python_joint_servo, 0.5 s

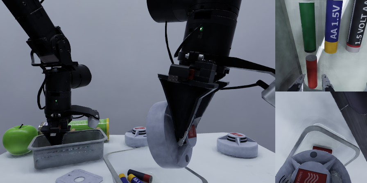R joints 49 84 50 -42 1 170, 195 -91 122, 14 16 -98, -84 54 -3, 44. L joints -20 123 76 -35 -10 52, 391 189 30, 16 10 -98, -93 -31 -18, 20. Camera -46 -30 183, 100 3 -4, 3 -100 -2
right.servo_j([0.853, 1.463, 0.868, -0.733, 0.024, 2.970])
right.gripper.move(0.044)
left.servo_j([-0.357, 2.138, 1.332, -0.611, -0.176, 0.910])
left.gripper.move(0.020)

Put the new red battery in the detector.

right.servo_j([0.509, 1.287, 0.402, 0.231, -0.485, 2.656])
right.gripper.move(0.000)
left.servo_j([-0.347, 2.174, 1.329, -0.558, -0.170, 0.933])
left.gripper.move(0.019)
